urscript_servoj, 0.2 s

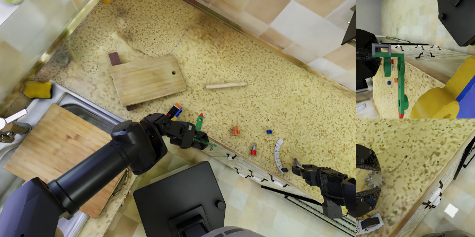R joints -74 -128 119 -135 86 -36 42, 66 -533 21, 8 -33 -94, 23 92 -31, 33. L joints -87 25 -110 -90 -131 0 49, 330 -125 132, -42 -65 -64, 81 -58 6, 6. Camera 363 79 799, 13 -20 -97, -36 -92 14
servoj([-1.2966, -2.2258, 2.0825, -2.3544, 1.4941, -0.6257, 0.7353]) # right
rq_move(164) # right
servoj([-1.5231, 0.4374, -1.9114, -1.5756, -2.2858, -0.0039, 0.8478]) # left
rq_move(238) # left

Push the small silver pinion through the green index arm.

servoj([-1.2868, -2.2567, 2.0348, -2.3793, 1.4731, -0.6604, 0.7336]) # right
rq_move(255) # right
rq_move(255) # left
